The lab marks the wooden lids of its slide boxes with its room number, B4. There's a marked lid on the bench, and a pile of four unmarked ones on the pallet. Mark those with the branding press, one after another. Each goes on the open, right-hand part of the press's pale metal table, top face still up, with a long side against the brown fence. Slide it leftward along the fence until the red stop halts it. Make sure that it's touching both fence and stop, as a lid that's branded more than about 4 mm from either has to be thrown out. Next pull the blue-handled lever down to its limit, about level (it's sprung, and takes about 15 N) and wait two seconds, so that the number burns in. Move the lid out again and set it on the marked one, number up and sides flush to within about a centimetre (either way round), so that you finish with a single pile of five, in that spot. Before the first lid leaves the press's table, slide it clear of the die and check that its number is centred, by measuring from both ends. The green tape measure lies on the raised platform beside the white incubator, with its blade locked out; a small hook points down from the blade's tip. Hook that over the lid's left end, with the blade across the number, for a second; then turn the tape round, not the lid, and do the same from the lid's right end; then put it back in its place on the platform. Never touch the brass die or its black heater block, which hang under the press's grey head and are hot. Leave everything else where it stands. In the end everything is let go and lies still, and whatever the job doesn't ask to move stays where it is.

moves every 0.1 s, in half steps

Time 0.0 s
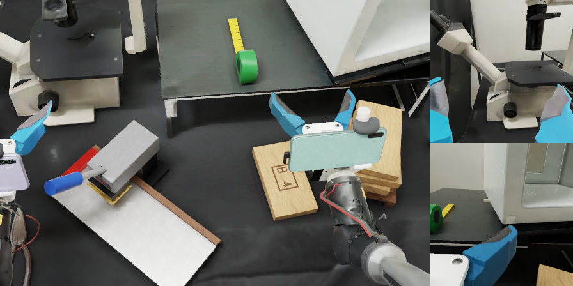C559 R558678393494502600600494507127 L420673380488498599599504512127

R515508488496504499500 L499498473499500487500
R533516476490506500500 L500496447496498473500
R544520467480510501500 L499494427495496439500
R554516464474512502500 L498488421493496413500
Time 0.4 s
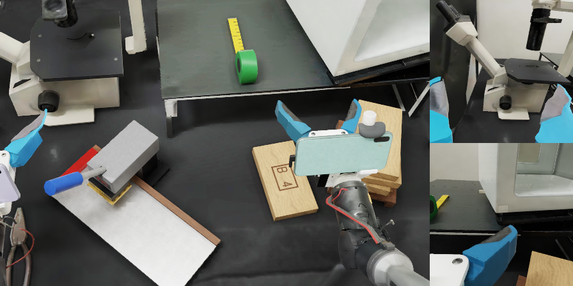C559 R563681389497510599600494504127 L420672371487503599598485514127

R552516463469512503500 L502490419495492390500
R554518464466512504500 L502494419493490379500
R551516464465512505500 L502500419493484375500
R551512464467514506500 L503500417492482369500
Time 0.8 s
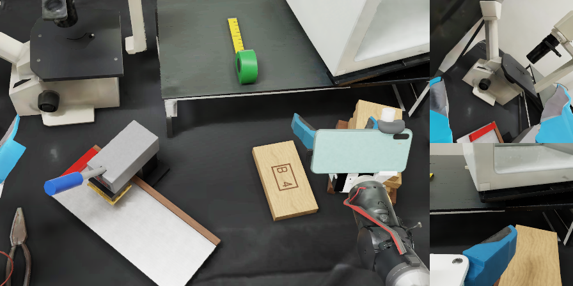C559 R571686383503529596600496498127 L420671358485517597567430523127

R549514463465514505500 L502492419494478370500
R549514463463514504500 L505484418497474370500
R550514462462514506500 L511484420497470372492
R551514460461514507500 L515486421495466371492
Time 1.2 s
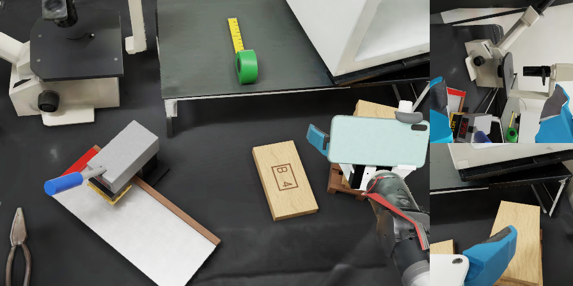C559 R579690377509550586600497491127 L420670344486531594499405532123

R550516459457516510500 L527492424490466375481
R548516458456516509500 L537496428487466377484
R548522458454516510500 L559500448477470378480
R550530454453516512500 L576502467470474376486
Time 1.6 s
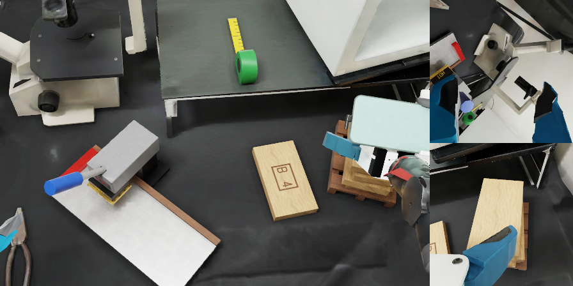C559 R587691371513569571599499483127 L426669334494548588435431533097

R550530454460516509500 L586504488460476381480
R547528455468516508500 L590510503452480385485
R530518470482512505500 L585514510454488411478
R517510482491508503500 L583512510462498435484
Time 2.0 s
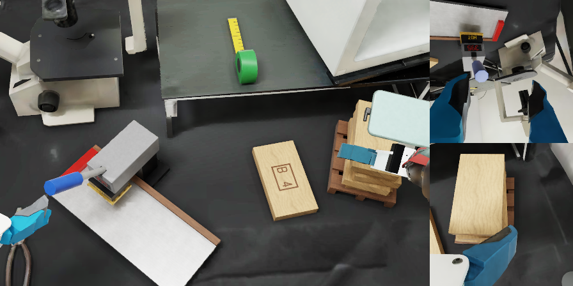C559 R593695365515580559597500477127 L438671334518565574407487534070

R507502493 L556506507476502464492
R507500497 L535498502490504483500
R507498497 L519494501496502492500
R507500497 L514494500
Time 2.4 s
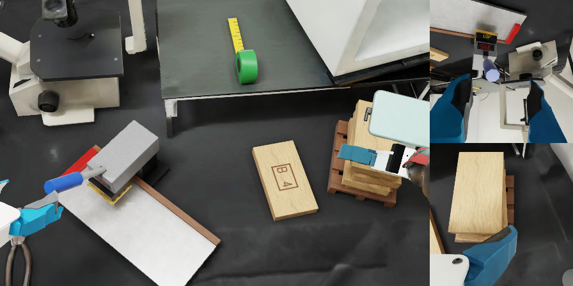C559 R593695364514580558597500476127 L442672335524568569406499534067

R507500497 L512494501
R507498497 L510494500
R507500497 L510494500
R507500497 L510494500
R507500497 L510494500
R507500497 L510496500
R507500497 L510496500
R507498497 L510496500
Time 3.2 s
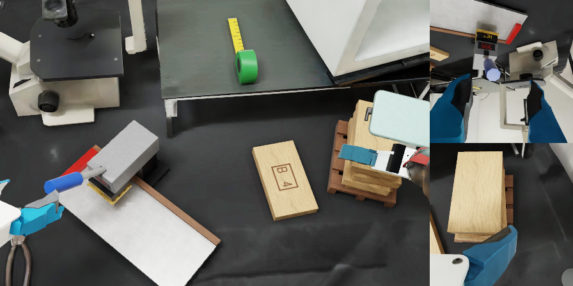C559 R593695364515580558597500475127 L442672335524569569406499534067

R506498499 L510496500
R503500499 L510494500
L507496500
L507496500
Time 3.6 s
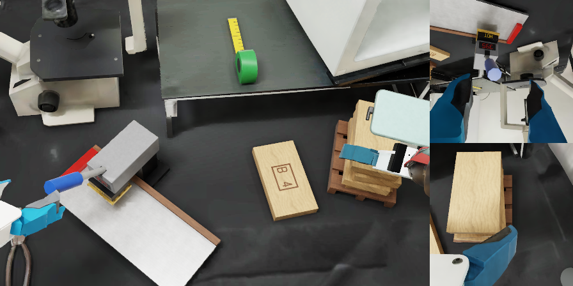C559 R594695364515580557597500475127 L442672335525569568406499535067

L504496501
L504496501
L504496501
L504496501
L504496501
L504496501
L504496501
L504498501
L504498501
R502516508500498500494 L504496501
R506530516499498502494 L504496501
R508542524499498502494 L504498501
R507548529 L504498501
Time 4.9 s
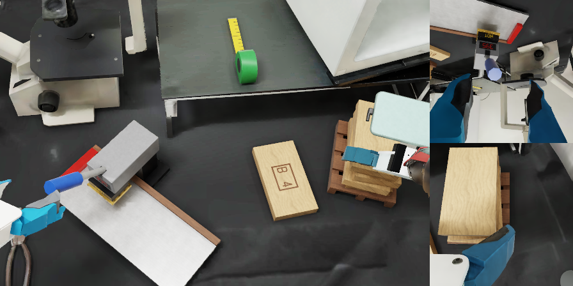C559 R595700366515582556597499475119 L443672335525569568406500535067

R504546529 L504498501
R504544529502498501500 L504496501
R500528522 L504496501
R498512513 L504498501
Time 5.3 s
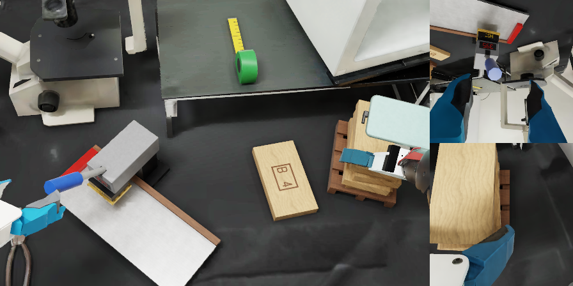C559 R597707369515582555597499475118 L443672335525569568406500535067

R496502509 L504498501
R496498507 L504498501
R496498507502500501460 L504498501
R494498506502500501460 L503498499
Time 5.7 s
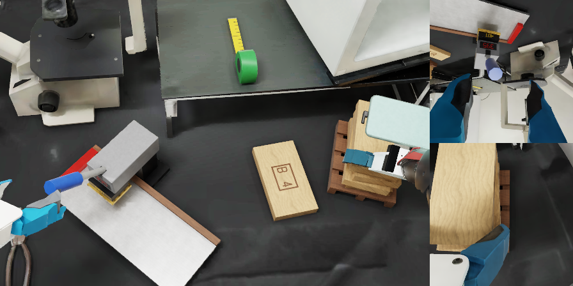C559 R597707369515582555597499475101 L443672335525569568406500535067

R494498506502500501472
R495498504502498501478
R494498506502498501478
R495498504502498501478
R492486494
R488476485503500499490
